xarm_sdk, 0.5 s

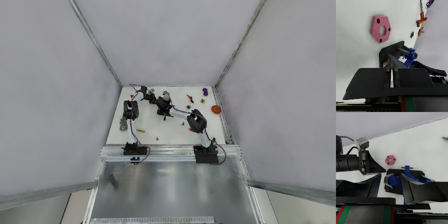R 431 62 131, 90 2 -43, -9 -97 -24, 60. L 473 118 59, 12 -80 -59, 0 -60 80, 0. Camera -146 2 970, 49 1 -87, -1 -100 -2
right.set_servo_cartesian([430.8, 62.2, 131.3, -151.1, -60.8, -30.9])
right.set_gripper_position(589)
left.set_servo_cartesian([472.5, 118.3, 59.0, 126.4, -4.1, 5.8])
left.set_gripper_position(0)

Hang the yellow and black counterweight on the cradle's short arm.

right.set_servo_cartesian([469.3, -3.9, 139.8, -151.9, -60.0, -33.4])
right.set_gripper_position(614)
left.set_servo_cartesian([471.9, 118.5, 55.1, 126.6, -3.7, 5.7])
left.set_gripper_position(2)
